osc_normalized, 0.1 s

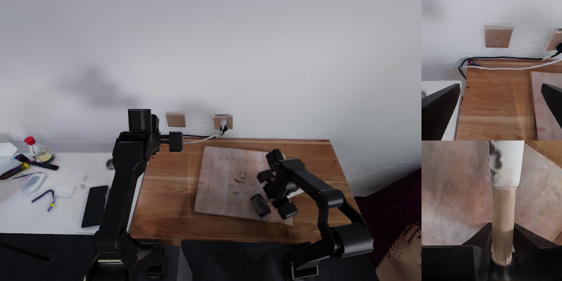R 233 -188 37, 0 0 -100, -92 -40 0, 16. L 348 235 276, 76 0 -66, 0 -100 1, 86. Camera -118 47 838, 63 1 -77, 2 -100 0

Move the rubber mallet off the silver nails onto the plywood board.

[-0.001, 0.000, -0.003, 0.000, -0.002, 0.012, 0.17, 0.000, 0.000, 0.000, 0.000, 0.000, 0.000, -1.00]
